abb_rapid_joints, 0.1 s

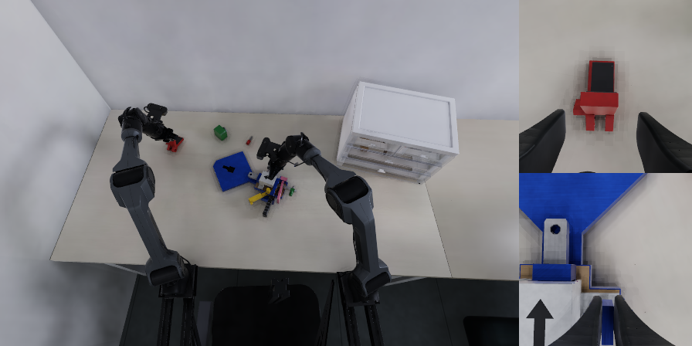R joints 22 127 -98 21 49 -52, 413 -4 70, 13 36 -93, 94 -35 -1, 7. L joints 15 131 -111 -17 58 45, 520 417 110, 37 -12 -92, -32 -95 0, 51. Camera -93 13 992, 46 2 -89, 3 -100 -1
T_ROB_R: MoveAbsJ [21.7,127.1,-97.6,20.6,49.3,-52.1], vmax, fine, tool0;
T_ROB_R: g_MoveTo 7.4;
T_ROB_L: MoveAbsJ [15.0,130.8,-110.8,-16.5,57.6,45.1], vmax, fine, tool0;
T_ROB_L: g_MoveTo 50.8;

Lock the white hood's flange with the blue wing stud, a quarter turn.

T_ROB_R: MoveAbsJ [22.0,127.5,-96.7,20.8,48.0,-52.5], vmax, fine, tool0;
T_ROB_R: g_MoveTo 0.0;
T_ROB_L: g_MoveTo 51.6;
